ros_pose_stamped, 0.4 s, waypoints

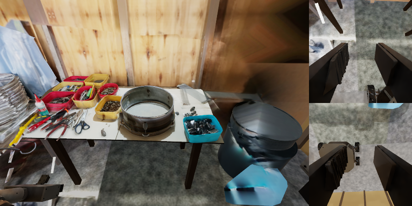R 410 -370 273, -1 -1 -100, 0 -100 1, 40. L 565 438 -19, 52 -1 -86, -1 -100 1, 41. Base. Camera 253 2 638, 82 1 -57, 0 -100 -1
right_pose: {position: {x: 0.4102, y: -0.3701, z: 0.2727}, orientation: {x: 1.000, y: -0.001, z: -0.005, w: 0.003}}
right_gripper: {position: 0.0405}
left_pose: {position: {x: 0.5654, y: 0.4377, z: -0.0190}, orientation: {x: 0.963, y: -0.003, z: 0.268, w: 0.006}}
left_gripper: {position: 0.0414}
base: {forward: 0.0000, left: 0.0000, turn_left: 0.000}

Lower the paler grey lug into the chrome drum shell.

right_pose: {position: {x: 0.4413, y: -0.3459, z: 0.2970}, orientation: {x: 1.000, y: -0.002, z: 0.002, w: 0.002}}
right_gripper: {position: 0.0404}
left_pose: {position: {x: 0.5650, y: 0.4380, z: -0.0191}, orientation: {x: 0.963, y: -0.003, z: 0.268, w: 0.004}}
left_gripper: {position: 0.0416}
